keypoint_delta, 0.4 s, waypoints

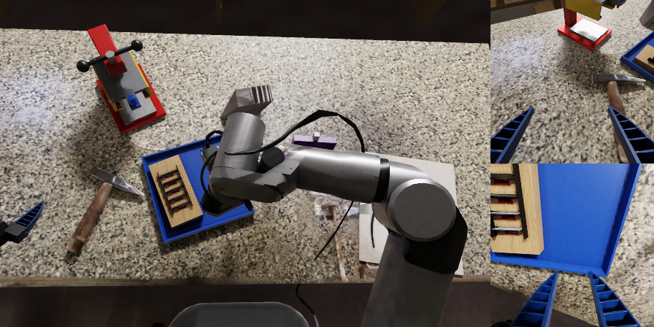R 6 776 175, -5 100 -3, 89 6 46, 43. L -439 718 177, 28 60 75, 94 -1 -35, 102. Camera 848, 5 94 35, 100 -6 0

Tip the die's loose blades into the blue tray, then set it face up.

R387509497506504508517497506
